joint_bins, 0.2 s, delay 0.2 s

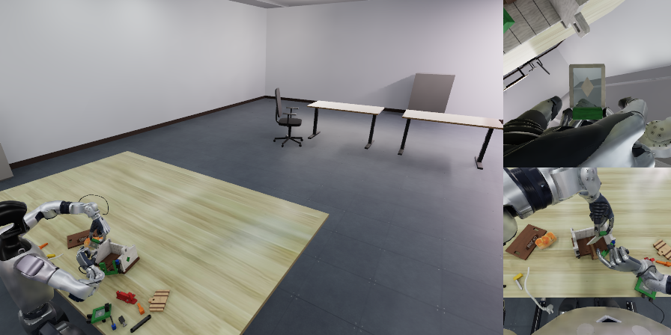R joints -32 -55 84 -3 -97 57 -60, 237 -32 200, 78 62 -3, -51 67 54, 53, tips 0 63 137, 2 131 133, -11 81 87, -26 81 86, -39 85 77. L joints -100 34 -88 26 -33 -1 -59, 278 -16 224, -68 5 -73, 51 -69 -52, 37, tips 1 73 135, 0 125 135, 12 82 88, 27 82 88, 40 85 79. Camera -206 -1270 1109, 76 50 -41, 55 -84 0

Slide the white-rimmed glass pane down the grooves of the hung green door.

141 118 124 114 152 129 119 121 128 128 128 128 128 128 128 128 128 128 128 128 128 128 128 143 136 131 110 130 131 162 0 128 128 128 128 128 128 128 128 128 128 128 128 128 128 128
